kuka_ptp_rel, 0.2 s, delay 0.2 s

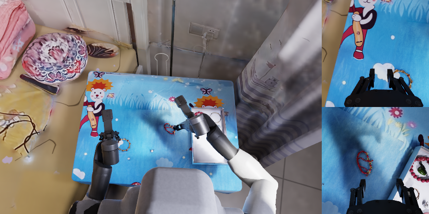R joints 35 25 -51 -98 90 68 -55, 446 -52 275, 37 20 -91, 52 -85 2, 60. L joints 15 14 4 -129 -59 68 65, 368 289 309, 55 25 -79, 22 -96 -15, 24. Camera 6 32 1410, 42 2 -91, 6 -100 1

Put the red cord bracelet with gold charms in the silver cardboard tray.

R: PTP_REL {A1 2.39, A2 -0.43, A3 -2.81, A4 1.72, A5 1.78, A6 -0.82, A7 0.04}
R: GRIP(59.6)
L: PTP_REL {A1 -0.01, A2 -0.09, A3 -0.04, A4 0.00, A5 0.09, A6 0.04, A7 -0.09}
L: GRIP(24.3)
